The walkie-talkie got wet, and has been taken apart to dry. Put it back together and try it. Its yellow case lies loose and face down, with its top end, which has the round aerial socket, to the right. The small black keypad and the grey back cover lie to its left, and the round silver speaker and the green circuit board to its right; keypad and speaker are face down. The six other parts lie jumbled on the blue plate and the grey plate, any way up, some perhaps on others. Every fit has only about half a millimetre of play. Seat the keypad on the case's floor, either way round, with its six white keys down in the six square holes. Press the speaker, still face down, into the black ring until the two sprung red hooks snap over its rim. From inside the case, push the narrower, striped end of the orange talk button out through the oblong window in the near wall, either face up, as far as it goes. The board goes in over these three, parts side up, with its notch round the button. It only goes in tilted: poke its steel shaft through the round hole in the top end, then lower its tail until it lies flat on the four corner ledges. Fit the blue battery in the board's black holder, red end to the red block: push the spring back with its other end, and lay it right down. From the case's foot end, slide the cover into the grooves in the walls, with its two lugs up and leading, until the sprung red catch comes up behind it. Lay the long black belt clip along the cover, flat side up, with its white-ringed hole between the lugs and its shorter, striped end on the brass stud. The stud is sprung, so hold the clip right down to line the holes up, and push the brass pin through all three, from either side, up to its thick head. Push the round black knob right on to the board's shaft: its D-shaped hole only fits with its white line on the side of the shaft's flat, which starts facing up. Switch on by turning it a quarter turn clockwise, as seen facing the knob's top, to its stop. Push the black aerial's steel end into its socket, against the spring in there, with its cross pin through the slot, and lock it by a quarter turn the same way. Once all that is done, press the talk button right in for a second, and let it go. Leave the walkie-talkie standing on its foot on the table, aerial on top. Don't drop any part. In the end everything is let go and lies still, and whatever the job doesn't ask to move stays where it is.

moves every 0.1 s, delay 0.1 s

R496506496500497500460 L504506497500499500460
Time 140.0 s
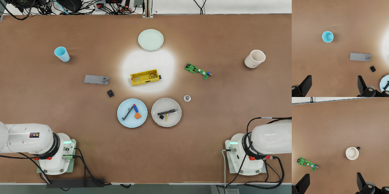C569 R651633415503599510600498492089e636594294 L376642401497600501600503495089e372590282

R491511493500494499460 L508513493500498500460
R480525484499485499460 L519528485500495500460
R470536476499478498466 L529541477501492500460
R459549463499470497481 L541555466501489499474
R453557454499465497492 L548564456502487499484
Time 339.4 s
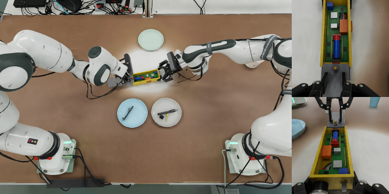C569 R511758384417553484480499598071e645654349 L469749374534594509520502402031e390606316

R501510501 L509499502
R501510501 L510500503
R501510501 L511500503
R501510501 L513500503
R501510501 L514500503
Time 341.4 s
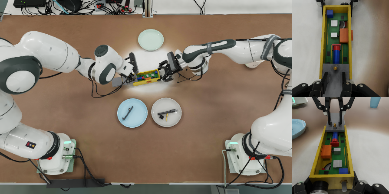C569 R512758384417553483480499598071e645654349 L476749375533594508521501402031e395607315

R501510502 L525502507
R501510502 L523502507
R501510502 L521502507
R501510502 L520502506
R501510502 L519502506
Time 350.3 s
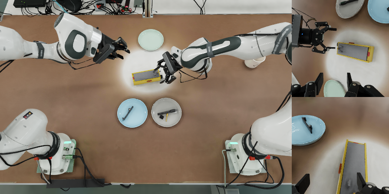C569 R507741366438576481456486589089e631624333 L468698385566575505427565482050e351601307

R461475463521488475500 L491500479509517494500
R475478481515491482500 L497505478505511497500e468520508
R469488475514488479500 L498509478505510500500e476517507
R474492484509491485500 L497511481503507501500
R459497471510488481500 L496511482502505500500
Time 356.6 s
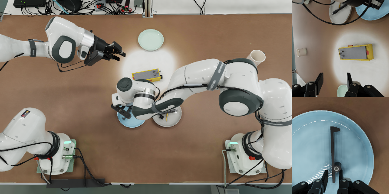C569 R474760328500600500416500554025e574632308 L466698380571571501429571499050e331613313

R500499501
R501498501
R502498500
R502499500
R502499500
R502499499
R502499500
R502499499
R502499499
R502499499
R502499499
R502499499
R502499499
R502499499
R502499499
R502499499
R502499499
R502499499
R502499499
R502499500500500500475
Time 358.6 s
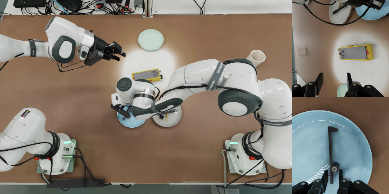C569 R473760329500600500416500555025e573632308 L466698380571571501429571499050e331613313

R502498500500500500475
R501498500500500500475
R501499500500500500489
R500499500500500500495
R500500500500500500495
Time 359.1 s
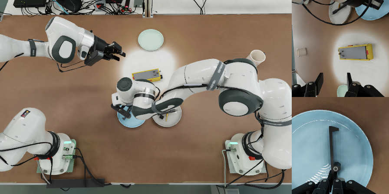C569 R474760329500600500416500555005e574631308 L466698380570571501429570500050e331613313

R499500500500500500495
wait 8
R500496500 L500500500499500500494
R500492500 L500500500499500500494
R500482500 L500500500500500500494
R501473500
R505464502499505502495 Le495506503
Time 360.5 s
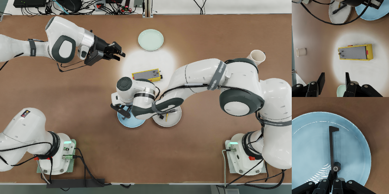C569 R473757329500600500416500554005e575629307 L466698380570571501429570499044e331613313

R509460503499509504495 Le494507504
R518463505497519508495
R525467504495527512495 L501499499
R532473505492535516495 L502498499
R537476507491540519495 L502498499
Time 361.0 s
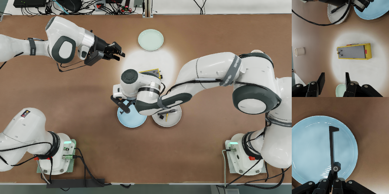C569 R476744333489599501431492572005e584620307 L465698380569572502428569499044e331613313

R541477508488543520495 L503498498
R542477509487544520495 L503497498499501497500
R541476510485544519495 L509498492499501497500
R539475512484544519495 L514499486
R538475513481543519495 L526503471
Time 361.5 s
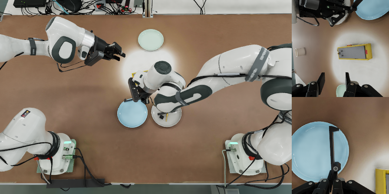C569 R488736337463593497481496598005e599608306 L466698379570571501429570499044e331614315

R537475516480542519495 L537506458
R537476519479540519495 L548511446
R537477522478538519495 L554515439
R533480521478534518495 L547520449502498503500
R526483520478531518495 L538524462503497505500
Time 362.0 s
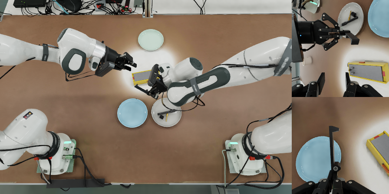C569 R502727341442581498530524592005e618604311 L486699359574567495433574499044e339614319

R515487516481524516495 L522524484504495506500
R506490512484518514495 L511521499505495506500
R499494507489511510495 L500515508505495505500
R496496504493507507495 L494510512505495505500
R495497502496504504495 L492506514504495504500
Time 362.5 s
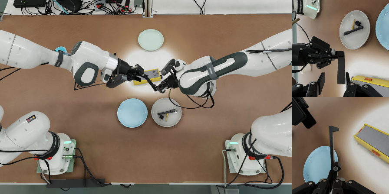C569 R508724345431572498543544579005e634609322 L494704351573568495432573499044e350611322

R496498502499503502495 L493505513504495504500e511487488
R497498504 L493505511504496504500
R498498505 L493504510505496504500
R498499504 L494504508505497504500
R498500503 L495504506505498504500
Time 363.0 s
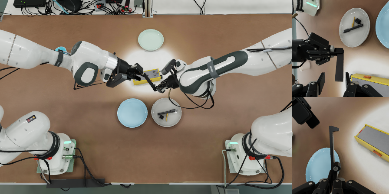C569 R507724345430572499545544578005e635611324 L493704354572569499431572498044e351610321

R497500503 L495504503504499503500
R496499502 L497504501502500502500
R496499502 L498503498
R497499501 L499501497
L500500497
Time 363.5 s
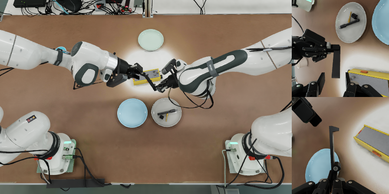C569 R507723345430571499545545577005e635611324 L492706355570571501429570499044e353607319

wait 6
L501498499
L501498499
L501498499
L501498499
hold
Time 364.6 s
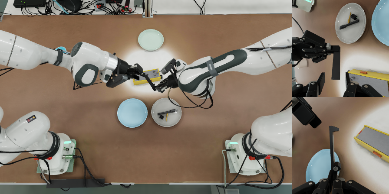C569 R507723345430571499545545577005e635611324 L492706354570571501429570499044e353607319

hold
hold
hold
hold
hold
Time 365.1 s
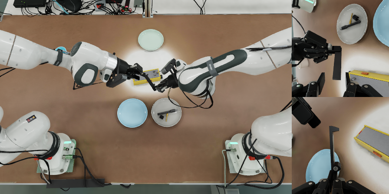C569 R507723345430571499545545577005e635611325 L492705354571570500430571498044e352608320

hold
L501502499502500500500
L502504499504501500500
L505507497505501499500
L507511497506501499500
L511514497505501500500
L514516499503501501500
L514514501503500501500
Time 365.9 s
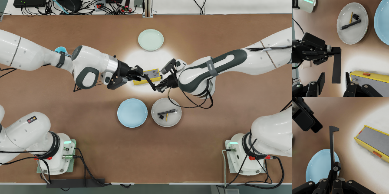C569 R507723345430571499545545577005e635611325 L494708352573569501431573501044e355609322

L514512505503500501500
L513508507503499501500
L512507507503499501500
L510505507503499501500
L509504507
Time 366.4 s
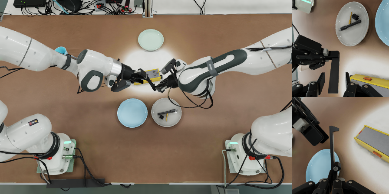C569 R507723345430571499545545577005e635611325 L498713352573568501432573502044e360610325

L507503507
L507502507
L506501507
L506501506
L505500506
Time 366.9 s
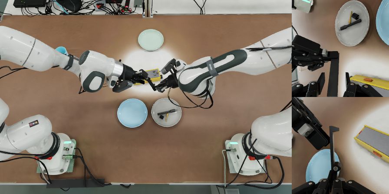C569 R507723345430571499545545577005e635611324 L499714352573569502431573502044e362611326

L505500506
L504500507
L504499507
L504499507
L504499506
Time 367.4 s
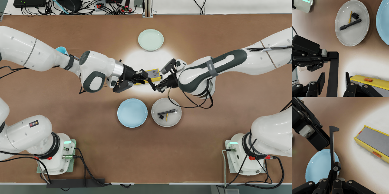C569 R507723345430571499545545577005e635611324 L499714352573568502431573502044e363611326

L503499505
L502500504
L500500503
L498501503
L496501502
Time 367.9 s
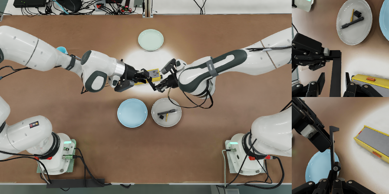C569 R507723345430571499545545577005e635611324 L501714353573568503432573503044e365611326

L496501501
L497501500
L498501499
L498501498
L499501497
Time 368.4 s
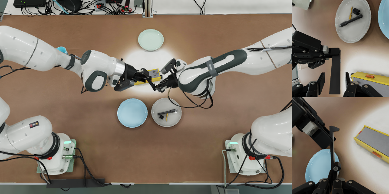C569 R507723345430571499545545577005e635611324 L500713354572569504431572504044e365610325

L499502497
L499501497
L499501498
hold
hold
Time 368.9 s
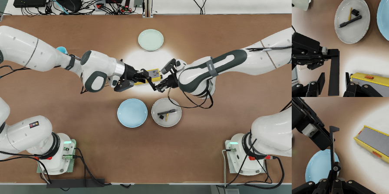C569 R507723345430571499545545577005e635611324 L500714353572569504431572504044e365610325

hold
L500499500499500500460
L500499500499500500460
L500499500499500500460
L500499500499500500472
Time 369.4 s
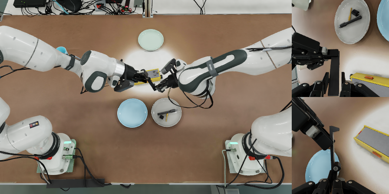C569 R507723345430571499545545577005e635611324 L500714353572569504431572503019e365610325

L500499500499500500481
L500499500499500500481
L500499500500500500481
hold
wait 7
R500500500500500500540
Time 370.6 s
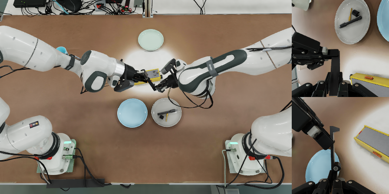C569 R507723345430571499545545577005e635611324 L500714353572569504430572503019e365610325

R500500500500500500540
R500500500500500500540
R499500500500500500540
R499499500500500500540
R499499500500500500540
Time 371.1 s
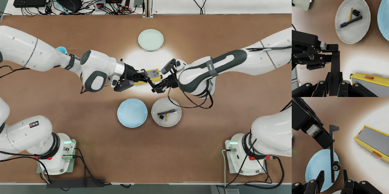C569 R507723345430571499545545577053e635611324 L500714354572569504431572503019e365610325

R502496500500500500535
R505493500500500500523
R513487502501499500511
R520481503
R528486512504495502500
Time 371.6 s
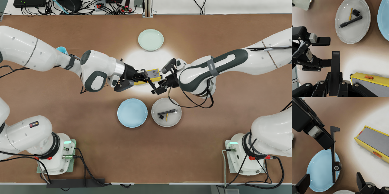C569 R507721346429570499544546577088e637610323 L500714354572569504431572503019e365610325

R533495520507491502500
R531515535514484505500 L498499500499500500490
R526529546518477509500 L496497500
R519542556520473513500 L493497504494495499490
R510549561520470518500 L490497507489490499490
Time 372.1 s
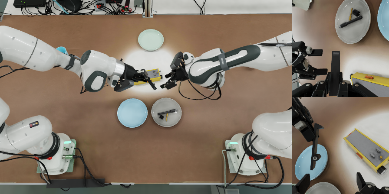C569 R521727359430572498528531591088e647615325 L500713354572569504431572502019e365610325

R502552565520470522500 L491503513479481498490
R496555566520470524500 L493509517472475497490
R489551556518475522500 L499514520466470496490
R484545548516479520500 L504518523463467494490
R480532532513486515500 L510521526460465493490
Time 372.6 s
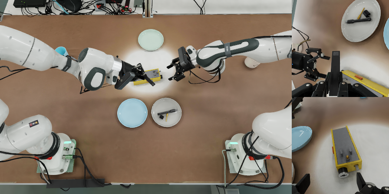C569 R528748383420559486489508599088e659640340 L495717362571570507440565453019e364611326

R478521520510490511500 L514523527459465492490
R481511509507494507500 L517525527458465491490
R485505502505495505500 L517526527458465491490
R490503499503497504500 L516528527457465491490
R493503498503497503500 L515529526457465491490
